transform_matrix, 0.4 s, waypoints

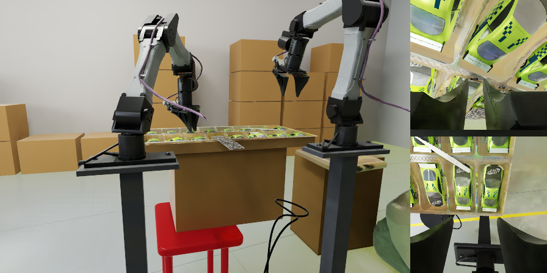R 276 -285 170, 33 5 -94, 0 -100 -5, 61. L 346 101 33, 2 -1 -100, 49 -87 2, 19. Camera -625 269 181, 96 -22 -18, -23 -97 0
right matrix: 0.943 0.002 0.334 0.276 -0.014 -0.999 0.047 -0.285 0.334 -0.049 -0.941 0.170; gripper: 0.061
left matrix: 0.870 0.493 0.018 0.346 0.493 -0.870 -0.012 0.101 0.010 0.019 -1.000 0.033; gripper: 0.019

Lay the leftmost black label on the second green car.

right matrix: 0.943 0.003 0.334 0.276 -0.014 -0.999 0.048 -0.284 0.333 -0.050 -0.941 0.170
left matrix: 0.883 0.469 -0.004 0.345 0.469 -0.883 0.001 0.102 -0.003 -0.002 -1.000 0.025
